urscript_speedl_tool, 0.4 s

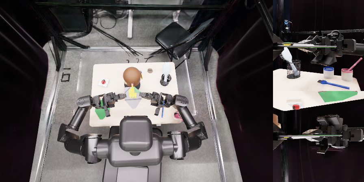R 46 1069 349, -97 0 25, 0 -100 1, 2. L -77 1069 341, 98 0 22, 0 100 0, 2. Camera 1270, 1 94 33, 100 -1 0

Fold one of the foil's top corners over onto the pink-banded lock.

speedl(in_tool([0.000, 0.000, 0.002, 0.00, 0.00, -0.01]), a=5) # right
rq_move(255) # right
speedl(in_tool([0.001, 0.000, 0.001, 0.00, 0.00, 0.00]), a=5) # left
rq_move(201) # left
